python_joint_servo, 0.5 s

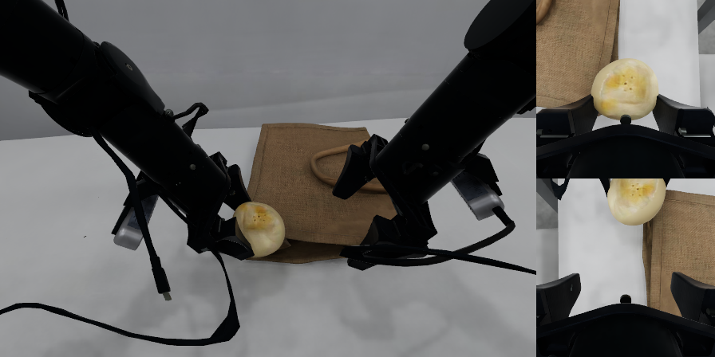R joints 23 98 -43 48 33 81, 235 -80 146, 3 47 -88, 100 -5 0, 99. L joints -30 108 -49 -49 30 -79, 255 55 117, 2 -45 -89, -100 -2 -1, 64. Camera 19 8 393, 77 3 -63, -1 -100 -5
right.servo_j([0.400, 1.718, -0.752, 0.838, 0.569, 1.413])
right.gripper.move(0.099)
left.servo_j([-0.532, 1.881, -0.847, -0.861, 0.521, -1.383])
left.gripper.move(0.064)

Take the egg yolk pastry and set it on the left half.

right.servo_j([0.128, 1.531, -0.644, 0.710, 0.773, 1.291])
right.gripper.move(0.100)
left.servo_j([-0.218, 1.871, -0.795, -0.832, 0.650, -1.115])
left.gripper.move(0.057)
